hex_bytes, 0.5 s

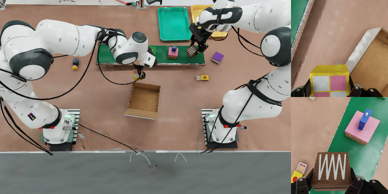R 340 969 672, -26 94 -24, -39 12 91, 67. L -30 985 501, -2 100 -2, 42 -1 -91, 67. Camera 1124, 1 95 33, 100 -1 0

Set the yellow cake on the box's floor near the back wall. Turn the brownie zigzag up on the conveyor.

7878138A67E2C306C86AE735B0482C80180638269D
